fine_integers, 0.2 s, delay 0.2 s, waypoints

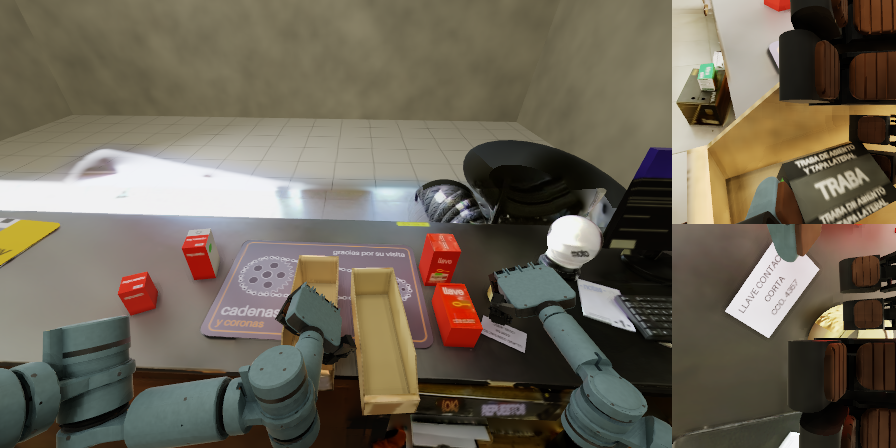R 487 -396 92, -3 -23 -97, -90 42 -7, 31, tips -72 -76 105, -75 -114 112, -55 -130 112, -14 -81 62, 5 -92 53. L 422 66 68, -13 57 -81, 98 19 -2, 48, tips -67 75 105, -83 141 115, -56 145 113, -12 83 62, 8 92 53. Base. Camera 53 -1 646, 81 0 -59, 0 -100 0
48682,-39614,9244,15884,-25206,2630,3107,-7218,-7600,10534,-7534,-11400,11239,-5472,-12985,11221,-1411,-8150,6164,546,-9189,5289,42171,6632,6795,-16565,-20034,-5133,4850,-6652,7493,10499,-8320,14137,11515,-5644,14456,11266,-1212,8263,6153,824,9204,5325,0,0,0

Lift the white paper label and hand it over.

48690,-41609,6797,15657,-26186,2507,2240,-7183,-7887,10240,-7151,-10519,10779,-5067,-11998,10826,-1411,-8148,6161,546,-9183,5275,42129,6577,6799,-16640,-20005,-4980,1743,-6674,7475,10521,-8320,14136,11515,-5653,14481,11269,-1210,8239,6098,823,9188,5280,0,0,-6
